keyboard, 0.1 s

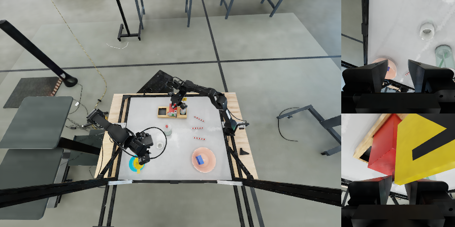R -2 901 481, -48 78 -39, 67 3 -74, 20. L -154 780 112, 41 90 -12, -28 25 93, 35. Camera 1026, -2 91 42, 100 3 0

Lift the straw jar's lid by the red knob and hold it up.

R> f1 x20
